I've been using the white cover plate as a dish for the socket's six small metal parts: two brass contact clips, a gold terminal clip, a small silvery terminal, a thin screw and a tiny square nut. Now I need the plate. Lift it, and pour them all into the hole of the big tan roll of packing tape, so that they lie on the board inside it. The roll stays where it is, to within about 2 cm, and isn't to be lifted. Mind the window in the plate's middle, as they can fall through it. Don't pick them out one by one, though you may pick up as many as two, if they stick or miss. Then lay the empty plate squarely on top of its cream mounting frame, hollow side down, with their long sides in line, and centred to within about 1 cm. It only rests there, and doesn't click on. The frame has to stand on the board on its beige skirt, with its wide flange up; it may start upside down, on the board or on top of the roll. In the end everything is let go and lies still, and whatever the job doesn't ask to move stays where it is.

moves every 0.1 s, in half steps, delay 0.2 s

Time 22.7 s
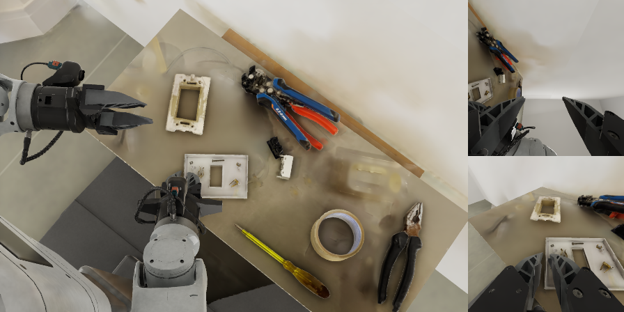C575 R477776315501565576600500498015e481678209 L466719326600500495500400500067e363667284

R500498506
hold
hold
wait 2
R500500500500500500485
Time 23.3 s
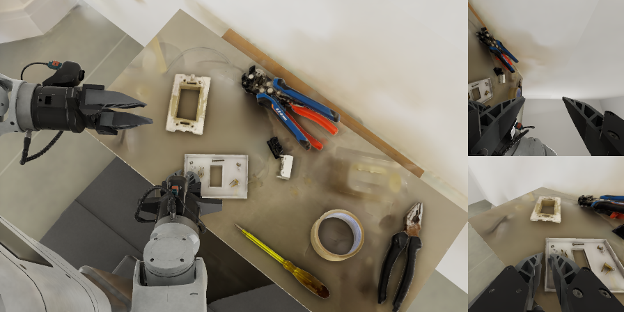C575 R477776315501564576600500498015e481678209 L466719326600500495500400500067e363667284

R500500500500500500485
R500500500500500500495
hold
hold
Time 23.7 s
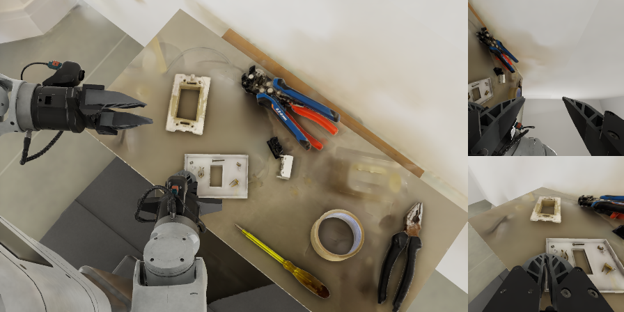C575 R477776315501564576600500498001e481678208 L466719326600500495500400500067e363667284

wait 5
R502470499 L510504497501502504496
R502440499 L523506493502504506500
R502448499 L520500493
R525462489500510503499 L518502493500504503500
R551464480497520503499 L518506493500504506500
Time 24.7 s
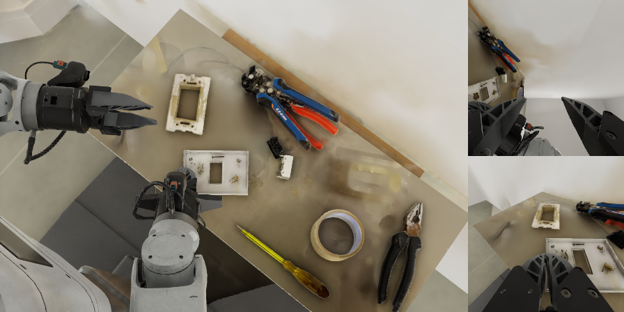C575 R476768316501564577600500499001e481677204 L469720325600503493503400499064e364667284

R557462480498520501499 L520502493501504504500
R557470478498522501499 L520502493501504504500
R567476474498524501499 L520504493501504504500
R570478472498526501499 L520504493501504504500e502502514
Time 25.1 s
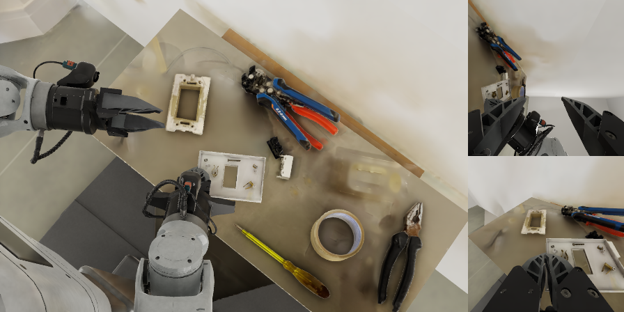C575 R487761312510566575599502485001e480675198 L472721324599507491507400499064e365668285

R548486480497518500499 L515502495e497498515
R545490482498518501499 L513502494503504503500
R560490478498524501499 L516504494501504504500
R573488472498526501499 L520504493501504504500
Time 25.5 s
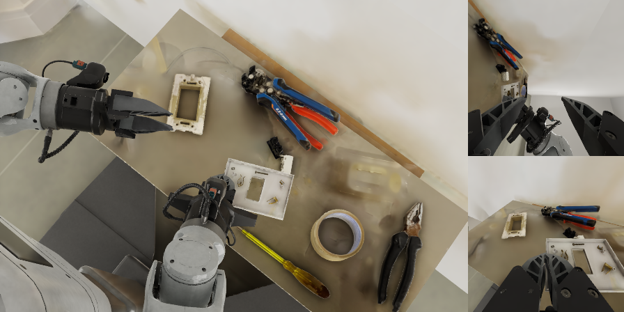C575 R497758309520566572596502471002e479674195 L476722323599510489510401498064e365668286

R544492484498516501499 L515500495
R545496482498518501499 L513502494500504503500
R558498479497524503499 L516504494501504504500
R575498473496526501499 L520502493501504504500
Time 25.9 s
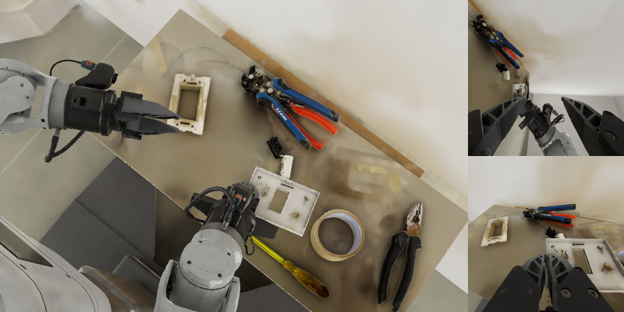C575 R507756305529567568591503459002e477673194 L478723323598513487512401497064e366669287

R575500473498526501499 L522504492501504504500e505502515
R575502473498528501499 L522504492501504504500e506502519
R575506473498528501499 L520504493501506504500
R574502479495532507499 L525504492501506507500
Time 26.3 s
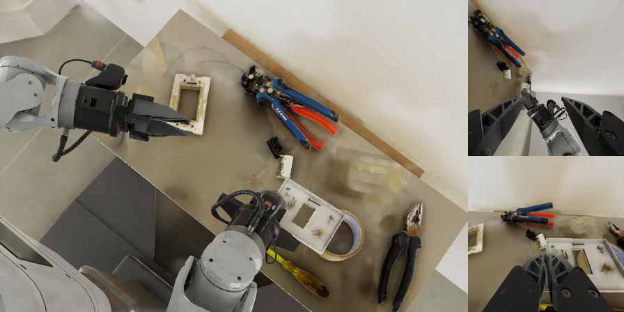C575 R521756300539569561582503443002e475674195 L482724322597516485516401496064e368670288

R577500479492536509499 L528506492501506507500
R554486499493532516499 L532504488502506506500
R529480509493528522499 L532506491501506507500
R517474517494520521499 L531506490501506507500e514506520
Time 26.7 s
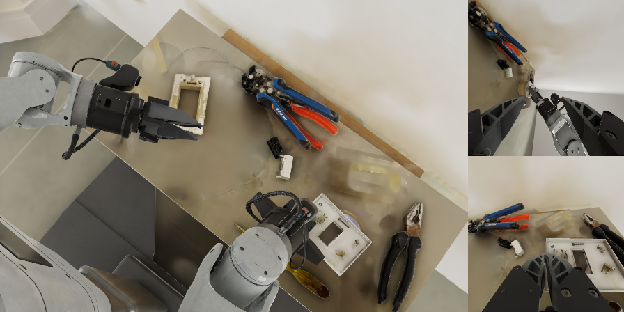C575 R534758296547575547567505426002e473676201 L487726320596522481521402494064e370671291

R514478514496514517499 L532504491502506506500e514504525
R516480507497512515499 L529508488504508507500
R512484505496512517499 L531506490501506507500
R515482505496512517499 L531506490501506507500
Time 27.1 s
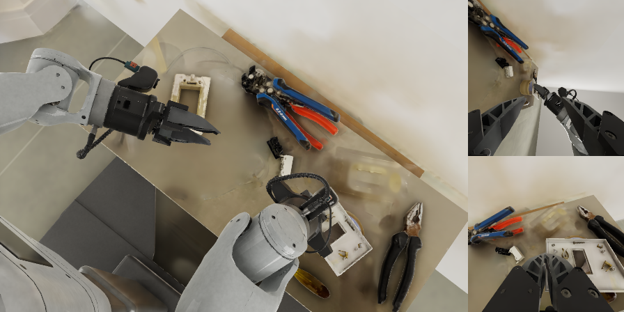C575 R536754297539584537556510417002e471678211 L493728318593528477527404491064e374673294

R515482508499512517499 L531508490501506507500
R515480511501516517499 L529508491501506507500e519504526
R510478512504520520499 L529508491501506507500e519502528
R507474518510526521499e495500541 L529510491502508509500
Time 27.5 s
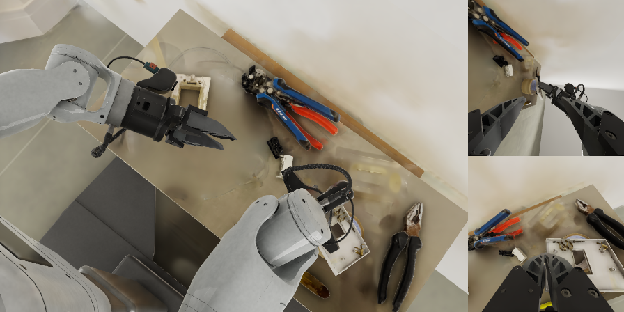C575 R538752298532589532548514413002e470678217 L498729316591533474531405490064e378674295

R508472519514532520499e496498535 L531508490502508509500
R508482512509518511499e502500514 L519504494e516504507
R508482512511518509499 L519504494501504504500
R507488505506514508499e506502500 L512506495e511502504
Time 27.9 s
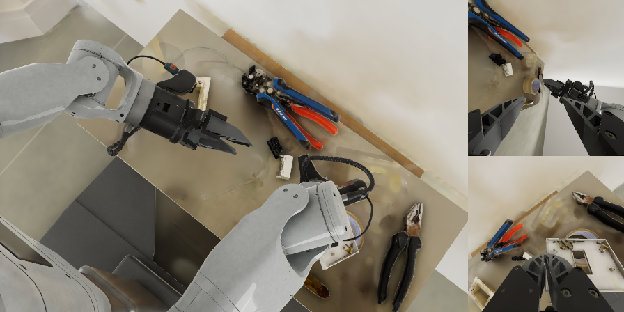C575 R538748301524591533530525408002e469678225 L504730315588538470536408487064e382675299

R505492503504506502499e515504487 L507498496e506502500
R510488505507512505499 L512506495500502503500
R506480510516524513499 L522508492501504507500
R512474514522532513499e493498501 L529508491501506507500
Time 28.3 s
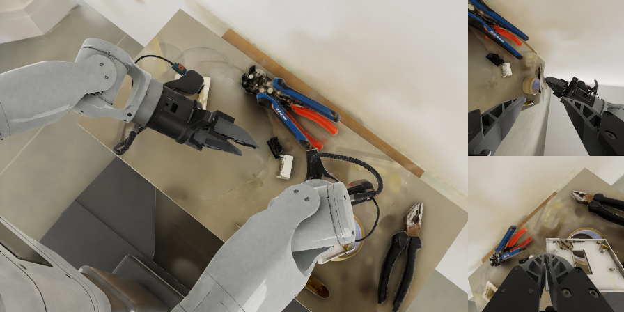C575 R539746303522591536519532407002e469678225 L506732314586541469538409486064e386676300

R515474508525530511499e500500482 L531506490501506507500
R509488498512514505499e506502476 L519506494e519502510
R507488496514516507499 L520504493501504504500
R510480497525520508499 L522510495502506506500
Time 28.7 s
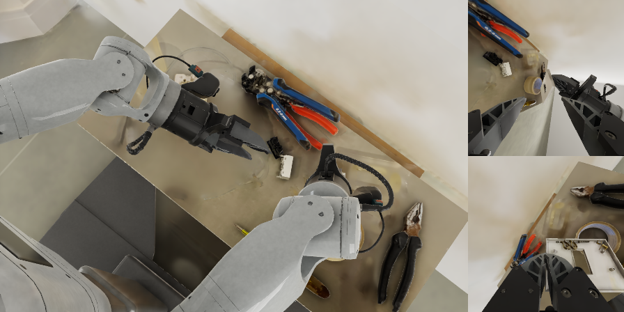C575 R540741306522586545499546411002e468678225 L512732312583545466542410484064e391677301

R512476492532520510499e486496465 L531506490501506507500
R512482480532520507499e487496454 L529508491502506509500e529496528
R513484476531520502499 L531508490501506507500e529494534
R506490474527518501499 L525512492504508507500
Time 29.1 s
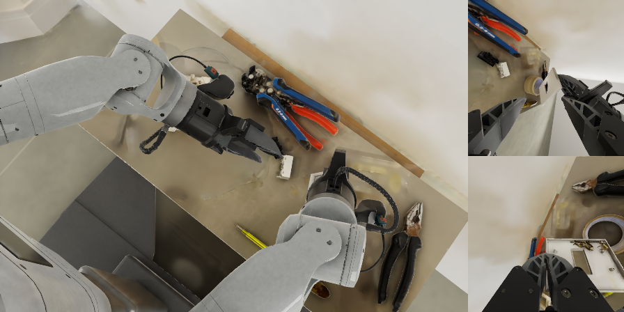C575 R543736307525576560485565425002e465677220 L517734311579549464545413482064e396677303

R505492478523516502499 L522508492502506506500
R502494480517514501499 L518504493501504504500
R501498486510508499499e498496470 L510504497e510494521
R501500489508506501499e503496466 L509504495500502503500e508492525
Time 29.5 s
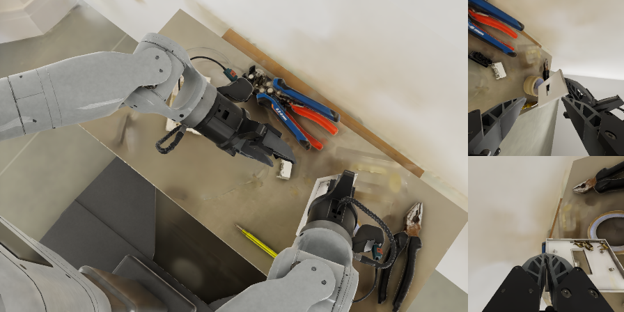C575 R544733304532564569477576440002e461676214 L521736310576553462548415478064e401677308

R499500490509504498499 L506506498
R498500488509506498499 L510504497501502504500
R497500487510506499499 L510504497
R498500488510508499499 L512502495500502503500
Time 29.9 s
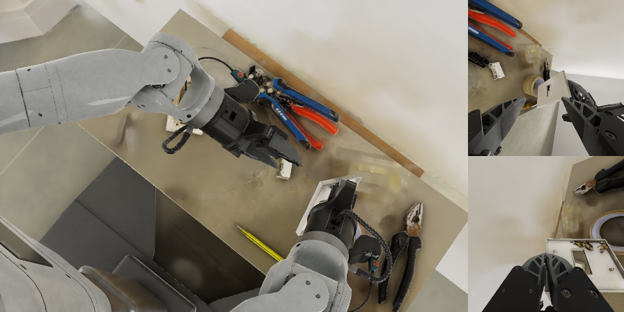C575 R544732302536559573475581447002e460675210 L522737309574555461550417477064e403676311

R500502487508508501499 L509504495e511492519
R498502491e501496483 L506502498e507492520
R499504493e507498484
R497504497
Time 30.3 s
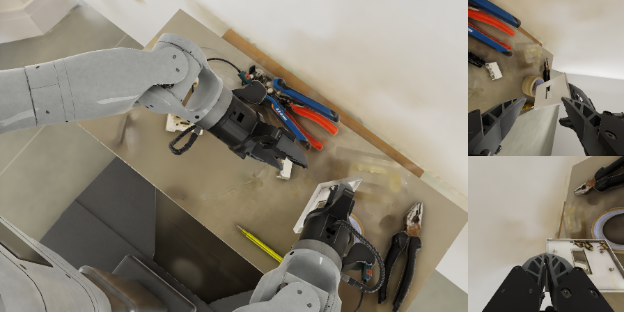C575 R544732301540554575473584454002e458674209 L524737309573556461551417477064e405675312

hold
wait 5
R509498482512508505499 L505506490
R520496465526516512499 L511512482
R524504454527518514499 L515514474
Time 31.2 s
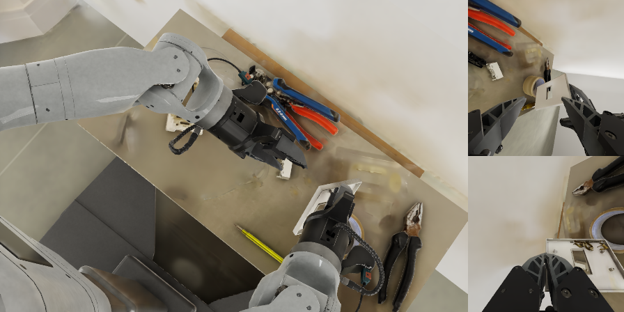C575 R544731301539553575472585455002e459674207 L524737309573556461551417477064e405675313

R520506459528516511499 L516514476
R514506467523512509499 L515514477
R511508470521508509499 L515516477
R511504472519506507499e514500483 L513516476
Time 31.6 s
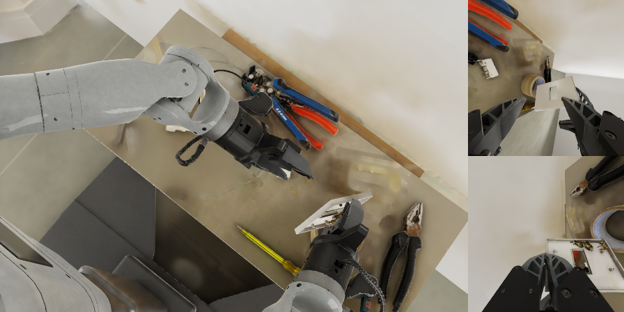C575 R548731293544539581460589479002e458673205 L528740304573556461551417477064e408676311

R511504472519508507499e514500483 L513516476
R508504475518506506499 L515514477e519500497
R505506475518506506499 L515514477
R509506474520506504499 L516514476
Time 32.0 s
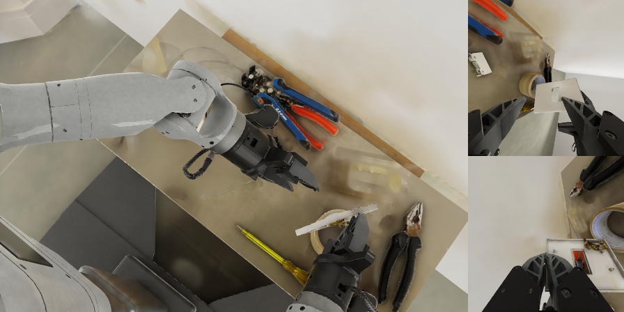C575 R550731289546530584456589493002e460673203 L530743300573556461551417477064e411676309

R508506475521506506499 L515516474
R509506477518506506499 L513514478
R509506482514504504499 L510512481
R507504486513504502499 L510508484
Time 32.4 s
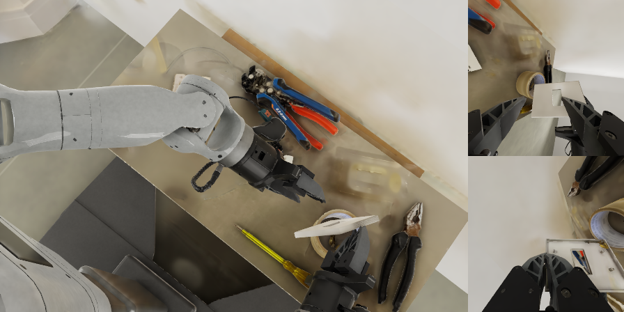C575 R551732283549519585451587509002e462674202 L533746295573556461551417477064e414676308

R506502492508502501499 L505506490
R505502493506502500499 L505504493
R508498494506502500499e515500487 L505504493
R505500493507502502499e518500484 L507504489
